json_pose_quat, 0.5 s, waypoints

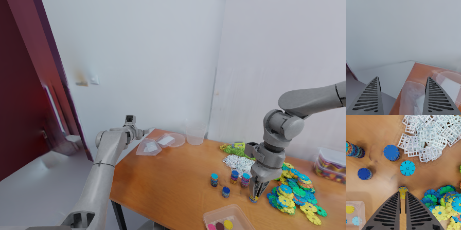R 138 -321 38, -1 -1 -100, 26 -97 0, 13. L 508 233 117, 88 1 -47, 1 -100 -1, 119. Base. Camera -240 25 584, 90 -1 -43, -1 -100 0
{"right": {"position": [0.138, -0.321, 0.038], "rotation": [0.003, 0.991, 0.131, -0.004], "gripper": 0.013}, "left": {"position": [0.508, 0.233, 0.117], "rotation": [0.005, -0.856, -0.002, -0.516], "gripper": 0.119}, "base": [0.000, 0.000, 0.000]}

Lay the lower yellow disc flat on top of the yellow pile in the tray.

{"right": {"position": [0.141, -0.321, 0.039], "rotation": [0.003, 0.991, 0.132, -0.004], "gripper": 0.016}}
